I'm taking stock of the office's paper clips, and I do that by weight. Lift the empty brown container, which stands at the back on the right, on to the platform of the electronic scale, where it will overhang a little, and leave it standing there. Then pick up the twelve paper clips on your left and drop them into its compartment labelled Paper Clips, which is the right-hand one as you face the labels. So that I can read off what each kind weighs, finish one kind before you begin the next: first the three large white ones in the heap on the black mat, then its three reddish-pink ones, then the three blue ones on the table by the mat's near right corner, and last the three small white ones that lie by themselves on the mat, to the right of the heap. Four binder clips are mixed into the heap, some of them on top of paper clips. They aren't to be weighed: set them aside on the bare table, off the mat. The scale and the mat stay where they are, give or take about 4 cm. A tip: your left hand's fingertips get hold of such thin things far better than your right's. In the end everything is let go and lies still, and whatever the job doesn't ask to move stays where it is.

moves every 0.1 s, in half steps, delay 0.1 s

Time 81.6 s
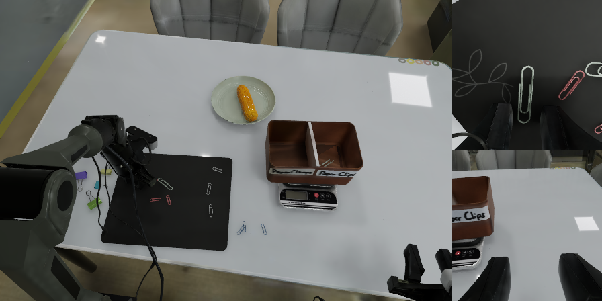C558 R590642281516532593599497484036 L443685334503600498583497444020

L500514500
L500500500
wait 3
L500502500
L500504500
L500504500500500500488
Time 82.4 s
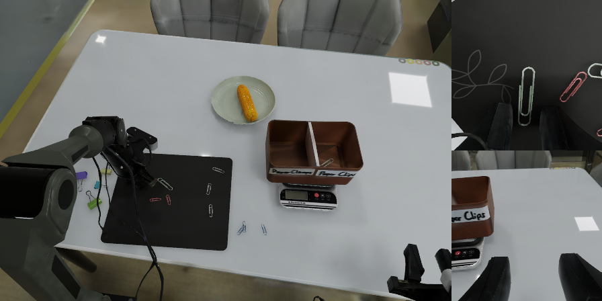C558 R590642281516532593599497484036 L443685334503600498583497444020

L500504500500500500488
L502504498498500500495
L503504495
L503504495
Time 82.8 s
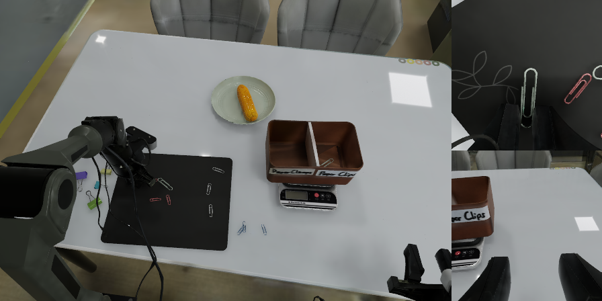C558 R590642281516532593599497484036 L442685335502600499583498445008

L503504495
L501494496
L502486498
L502470498
L502452498
L500440502
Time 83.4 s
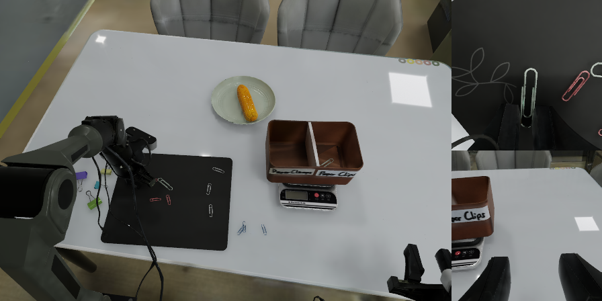C558 R590642281516532593599497484036 L442685334502600497583497445008

L501434506
L499450506
L499466504
L498478502
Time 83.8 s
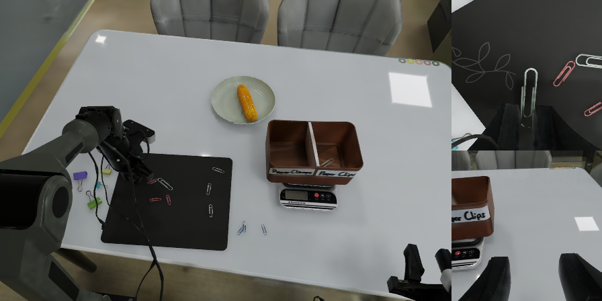C558 R590642281516532593599497484036 L443678334503600497583496445008

L499480504
L499482504
L499482504
L499484504
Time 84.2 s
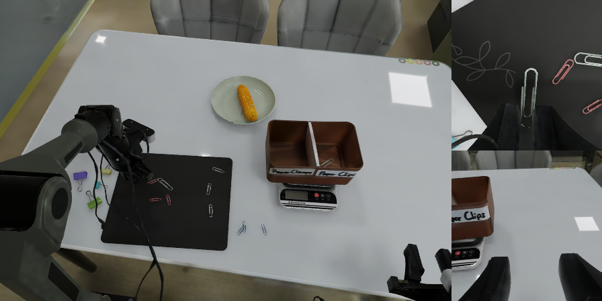C558 R590642281516532593599497484036 L442677334502600497583496445008

L498490502
L498496502
hold
hold
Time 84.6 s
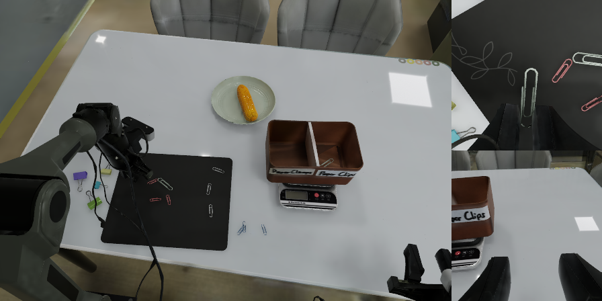C558 R590642281516532593599497484036 L442676334502600498583497445008

hold
L528490495503502495495
L557480490507506493495
L603464486514508487495
L639456482517508481507
L659450479519508479500
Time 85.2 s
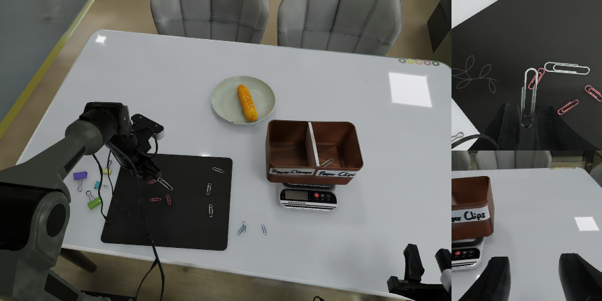C558 R590642281516532593599497484036 L452671333505600503581498441008

L665448478520508476500
L663444482522508476500
L667440490524508474500
L669434491526508471500
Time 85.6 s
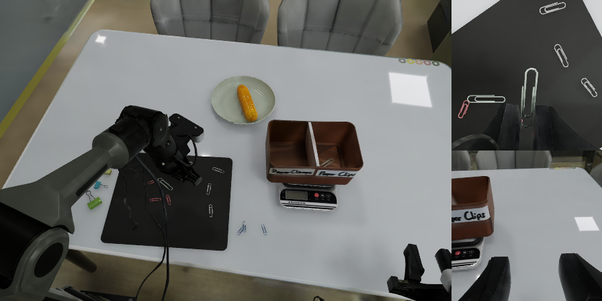C558 R590642281516532593599497484036 L477663329515598512576496435008

L671432491526508471500
L673428489526508471500
L671426489528508471500
L671428489528508471500
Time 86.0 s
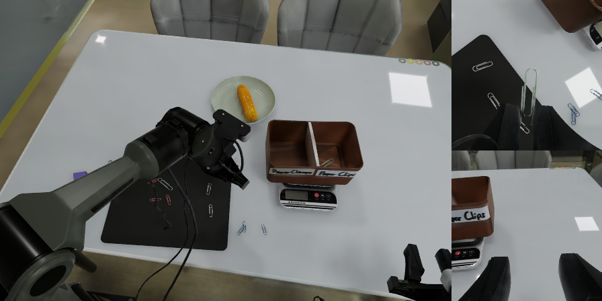C558 R590642281516532593599497484036 L504652325527594521571495430008

L671428489527510469500
L673430489527512467500
L677432488529512467500
L679440492532514462500
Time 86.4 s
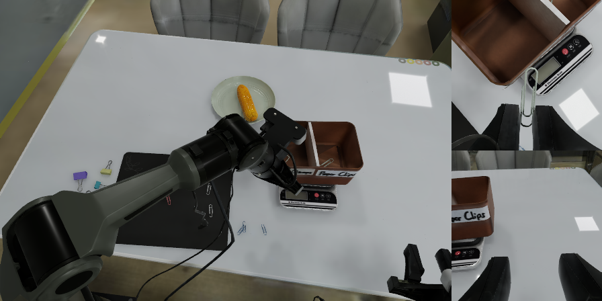C558 R590642281516532593599497484036 L526645322537588528567496425008

L684444495535516457500
L652448547537516457500
L624444599537514457500
L580452626532510464500
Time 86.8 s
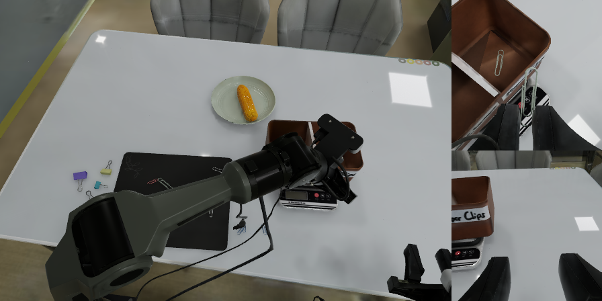C558 R590642281516532593599497484036 L555643322552577536559498419008

L551458631528508471500
L533458600522504476500
L528454570518504477500
L525442540516502477514
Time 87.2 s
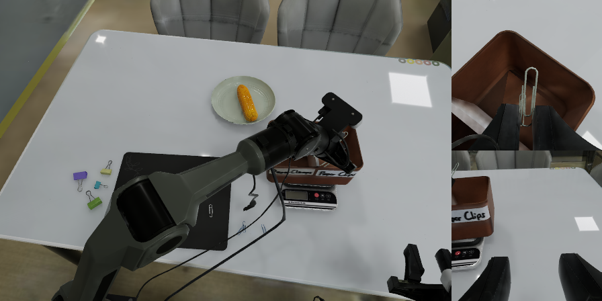C558 R590642281516532593599497484036 L560648340556573539557500417008

L524430522516502477508
L523426514516502477500
L520424513516502477500
L520426513516500477500
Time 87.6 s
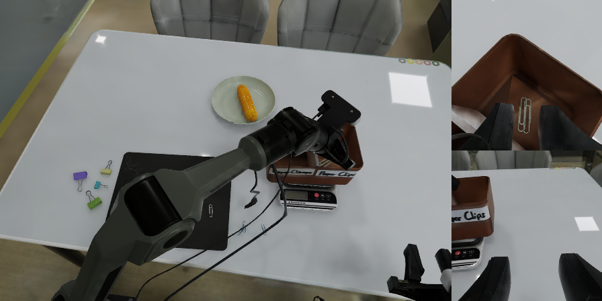C558 R590642281516532593599497484036 L561649342557573538556500417017

L520428513514500477500
L516434511513500480500
L498446498511500484529
L482464487508500488529
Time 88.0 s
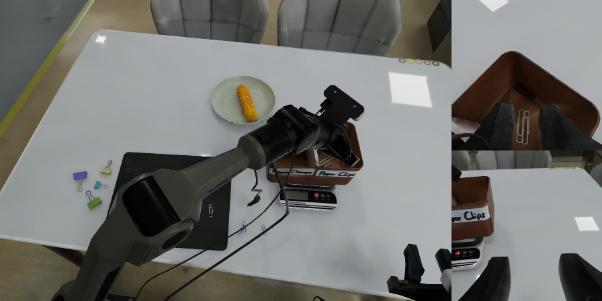C558 R590642281516532593599497484036 L563644343561568541555500417023

L482484489505500495517
L489500496
L498506500
L500508500
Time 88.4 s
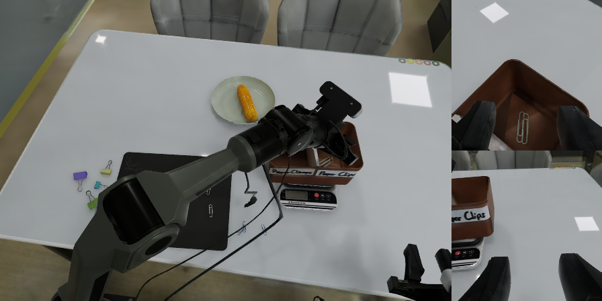C558 R590642281516532593599497484036 L561640342564564543555501417045

L500506500
L500506500
L500506502
hold
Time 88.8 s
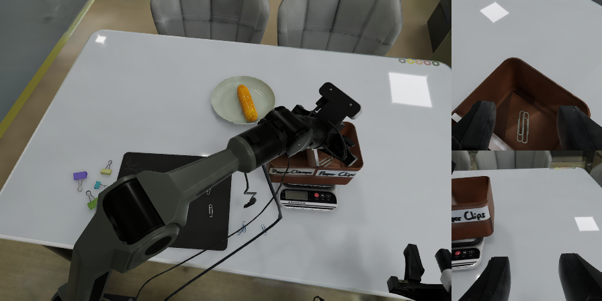C558 R590642281516532593599497484036 L561640342564564543555501417045

hold
hold
hold
L471504499490484500480
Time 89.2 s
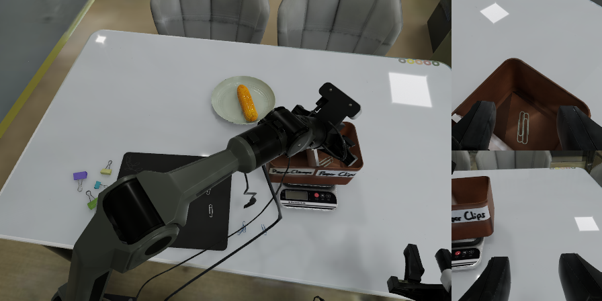C558 R590642281516532593599497484036 L561640342564564543555501417045

L445506497480468499480
L402508496463442498489
L369510496453424500500
L349516495446414503500
